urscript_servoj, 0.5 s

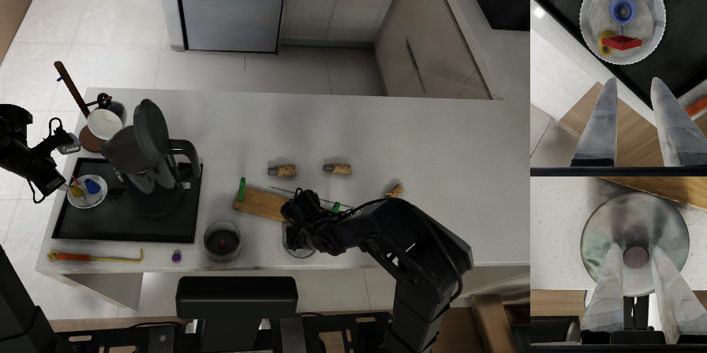R joints 36 113 -41 2 -11 33, 272 -176 52, 31 1 -95, 2 -100 -1, 22. L joints 14 125 -89 47 -9 60, 379 413 124, 14 -12 -98, -71 -70 -2, 25. Camera -5 -3 871, 48 -9 -87, -2 -100 9
servoj([0.6315, 1.9793, -0.7134, 0.0296, -0.1848, 0.5803]) # right
rq_move(198) # right
servoj([0.2404, 2.1828, -1.5529, 0.8204, -0.1575, 1.0465]) # left
rq_move(189) # left

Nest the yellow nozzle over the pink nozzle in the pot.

rq_move(230) # right
servoj([0.2633, 2.2771, -1.6845, 0.8707, -0.1620, 1.1137]) # left
rq_move(187) # left
